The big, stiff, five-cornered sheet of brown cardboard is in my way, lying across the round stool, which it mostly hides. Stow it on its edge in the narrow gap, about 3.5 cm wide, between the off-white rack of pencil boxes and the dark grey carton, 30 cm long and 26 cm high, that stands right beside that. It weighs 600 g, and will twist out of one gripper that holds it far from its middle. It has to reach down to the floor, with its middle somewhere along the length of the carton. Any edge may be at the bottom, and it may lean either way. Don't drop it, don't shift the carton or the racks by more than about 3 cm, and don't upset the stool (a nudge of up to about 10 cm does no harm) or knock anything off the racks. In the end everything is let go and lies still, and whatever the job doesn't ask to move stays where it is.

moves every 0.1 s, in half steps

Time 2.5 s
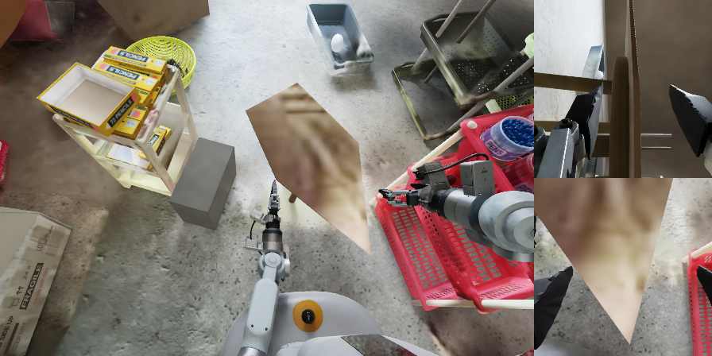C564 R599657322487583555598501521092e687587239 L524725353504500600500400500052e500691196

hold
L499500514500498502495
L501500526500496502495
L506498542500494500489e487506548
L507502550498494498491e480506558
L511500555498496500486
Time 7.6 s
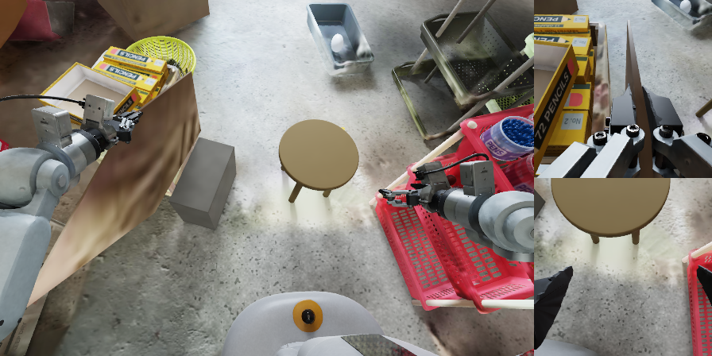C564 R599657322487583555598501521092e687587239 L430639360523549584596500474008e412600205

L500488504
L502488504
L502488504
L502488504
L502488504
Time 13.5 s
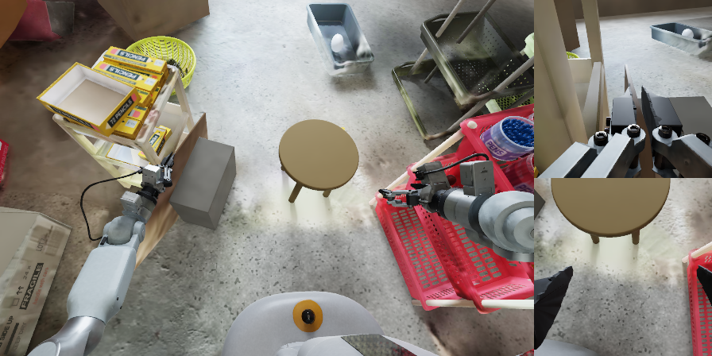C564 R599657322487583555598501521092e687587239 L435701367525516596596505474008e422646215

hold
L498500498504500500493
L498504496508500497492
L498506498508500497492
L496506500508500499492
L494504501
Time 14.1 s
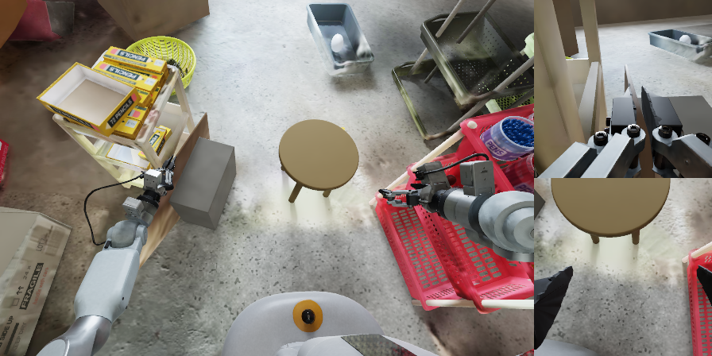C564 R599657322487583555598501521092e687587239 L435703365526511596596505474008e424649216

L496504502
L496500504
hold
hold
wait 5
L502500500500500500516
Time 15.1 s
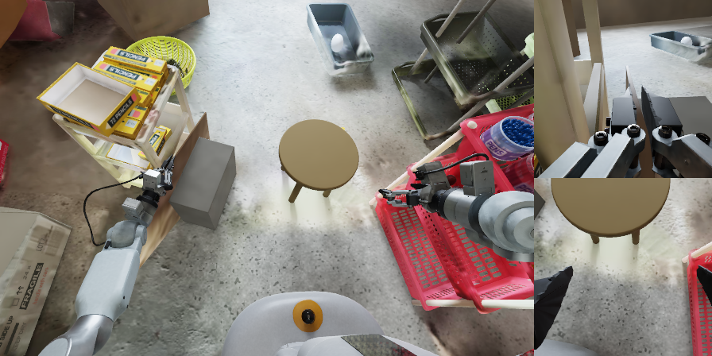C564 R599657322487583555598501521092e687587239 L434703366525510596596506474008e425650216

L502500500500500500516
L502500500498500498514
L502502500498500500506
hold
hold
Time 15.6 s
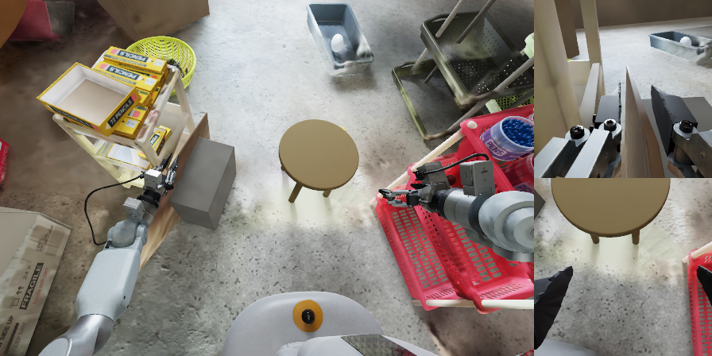C564 R599657322487583555598501521092e687587239 L435703366526510596596506474023e424648215

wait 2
L498488484496500500500
L497474468494500501500
L495456446492500503500
L495448430492500503500
L497448424492502503516
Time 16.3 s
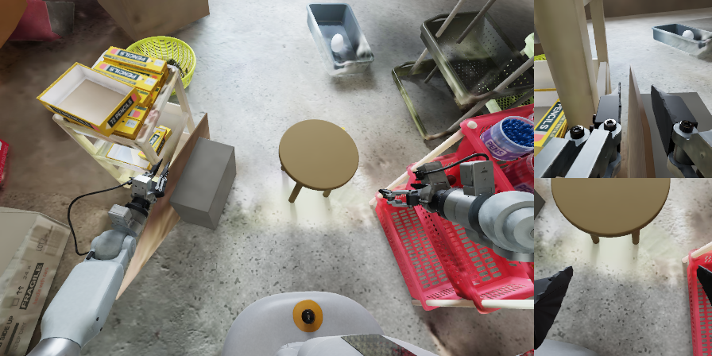C564 R599657322487583555598501521092e687587239 L431694354524516596597506475025e417631208

L500456422492504501516
L500468434492504501527e479384494
L499478448494502501520
L503490474498500500513
L507502491
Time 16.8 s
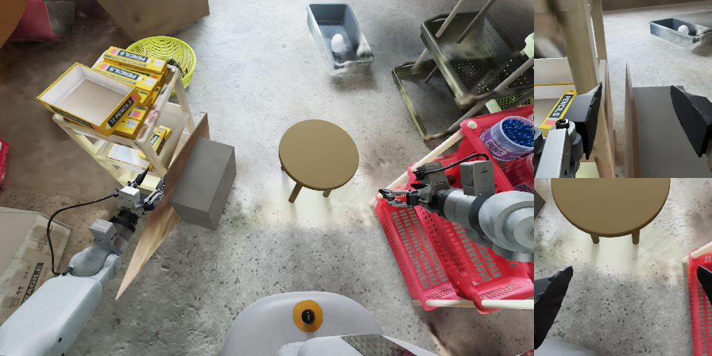C564 R599657322487583555598501521092e687587239 L430687342524520595596505474054e412607207

L506504497
hold
hold
hold
hold
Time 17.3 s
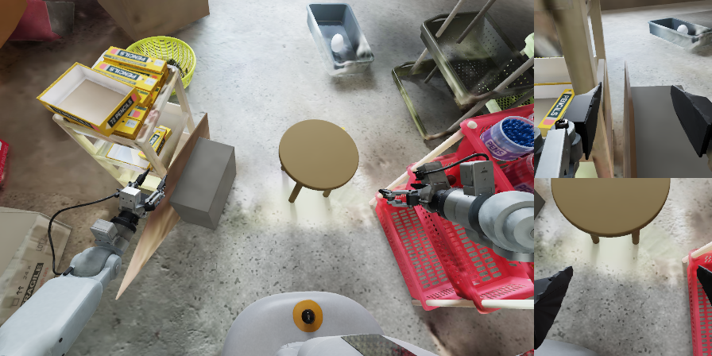C564 R599657322487583555598501521092e687587239 L430687341524520595596505474055e412607207

hold
hold
hold
hold
hold
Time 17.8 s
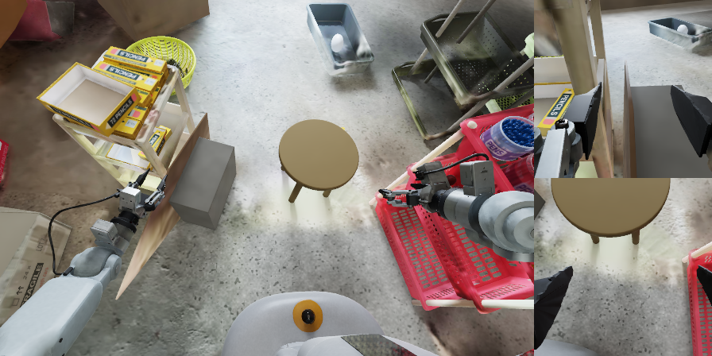C564 R599657322487583555598501521092e687587239 L430687341524520595596505474055e412607207

hold
hold
hold
hold
hold
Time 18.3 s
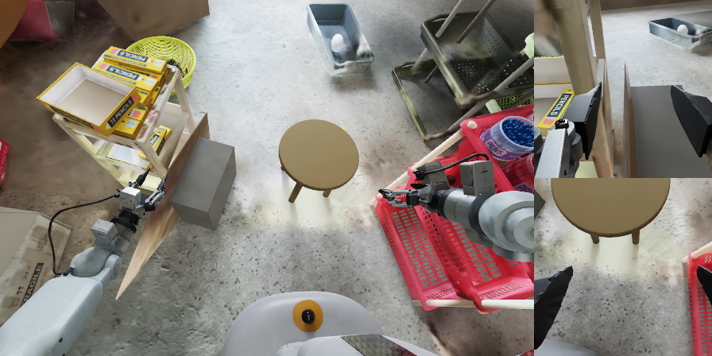C564 R599657322487583555598501521092e687587239 L430687341524520595596505474055e412607207

done
